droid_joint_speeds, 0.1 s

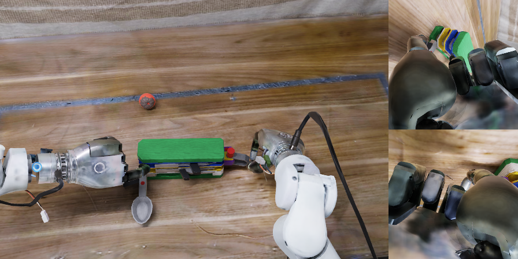R joints -51 -14 -23 -125 -84 -47 57, 505 -160 44, 19 29 -94, -83 55 0, 0, tips -3 -155 237, -5 -159 236, 5 -144 145, 30 -140 147, 46 -147 132. L joints 7 68 64 -98 97 -26 41, 505 122 81, 60 -26 -76, -2 -95 31, 57, tips -52 132 236, -51 201 234, -22 150 141, 1 149 140, 15 160 128. Camera 29 42 881, 57 -9 -82, -15 -99 0

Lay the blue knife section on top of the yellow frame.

[0.00, 0.00, 0.00, 0.00, 0.00, 0.00, 0.00, 1.00, 0.000, 0.000, 0.000, 0.000, 0.000, 0.000, 0.000, 0.000, 0.000, 0.000, 0.000, 0.000, 0.000, 0.000, 0.000, 0.07, -0.17, 0.07, 0.26, 0.17, 0.19, 0.10, 0.41, 0.000, 0.000, 0.000, 0.000, 0.000, 0.000, 0.000, 0.000, 0.000, 0.000, 0.000, 0.000, 0.000, 0.000, 0.000]
